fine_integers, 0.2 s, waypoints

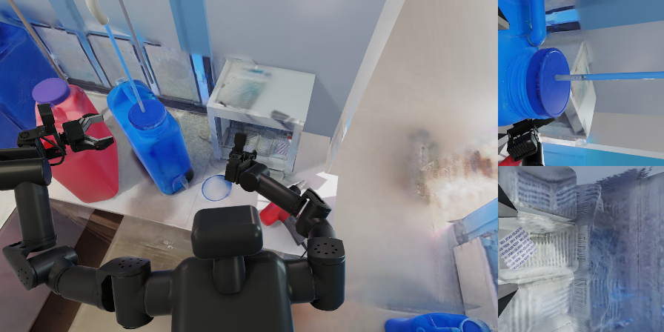R 618 -74 88, 76 -28 -58, -34 -94 0, 66. L 499 361 445, 44 -87 -22, -89 -45 -1, 95. Camera -125 -37 1185, 52 -4 -85, -8 -100 0
61849,-7432,8780,26225,-4592,13460,6623,49946,36103,44472,17470,-10807,14004,9460

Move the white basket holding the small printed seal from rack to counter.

60256,-7312,7757,27244,-4872,11670,9060,49958,36112,44463,17481,-10809,14003,9536
